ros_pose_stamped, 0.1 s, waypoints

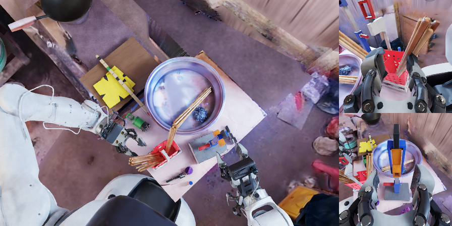R 397 -113 324, 56 79 -26, 82 -58 0, 62. L 261 139 174, -4 -100 3, -99 4 -15, 38. Camera 236 -1 1176, 19 12 -97, 51 -86 0
right_pose: {position: {x: 0.3972, y: -0.1131, z: 0.3242}, orientation: {x: -0.705, y: -0.365, z: -0.541, w: 0.277}}
right_gripper: {position: 0.0620}
left_pose: {position: {x: 0.2606, y: 0.1391, z: 0.1739}, orientation: {x: 0.444, y: -0.537, z: 0.533, w: 0.480}}
left_gripper: {position: 0.0380}

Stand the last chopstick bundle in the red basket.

right_pose: {position: {x: 0.3969, y: -0.1132, z: 0.3242}, orientation: {x: -0.707, y: -0.363, z: -0.539, w: 0.279}}
right_gripper: {position: 0.0616}
left_pose: {position: {x: 0.2815, y: 0.1484, z: 0.1757}, orientation: {x: 0.406, y: -0.605, z: 0.520, w: 0.446}}
left_gripper: {position: 0.0388}
